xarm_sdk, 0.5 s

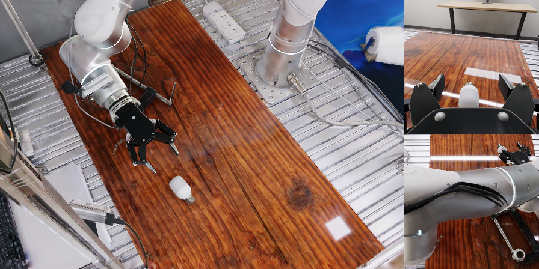R 537 203 135, -23 92 -31, 97 24 1, 75. Camera 644 588 1015, -24 -42 -88, -89 46 2
arm.set_servo_cartesian([536.8, 202.8, 135.3, 177.5, -71.9, 106.4])
arm.set_gripper_position(667)

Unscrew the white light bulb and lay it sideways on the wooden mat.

arm.set_servo_cartesian([533.7, 202.3, 135.7, 179.6, -71.7, 104.7])
arm.set_gripper_position(664)
